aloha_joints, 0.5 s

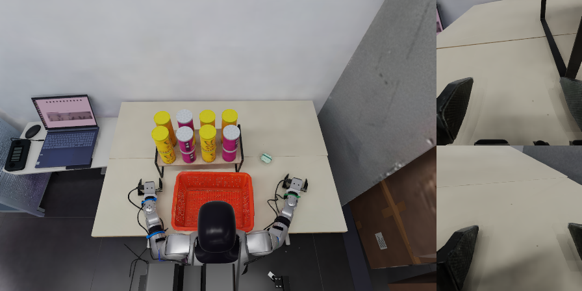R joints -17 -27 -24 36 14 -3 6, 346 -414 15, 88 -41 -23, -39 -91 12, 82. L joints -7 25 19 12 -11 5 -14, 347 332 26, 96 15 -23, 10 -98 -20, 82. Camera -129 11 1174, 50 -2 -86, -3 -100 1
[-0.123, 0.445, 0.333, 0.209, -0.189, 0.082, -0.252, 1.00, -0.298, -0.476, -0.427, 0.629, 0.249, -0.060, 0.112, 1.00]

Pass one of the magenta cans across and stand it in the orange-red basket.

[-0.041, 0.522, 0.401, 0.059, -0.299, 0.151, -0.381, 1.00, -0.181, -0.558, -0.444, 0.325, 0.344, 0.186, 0.214, 1.00]
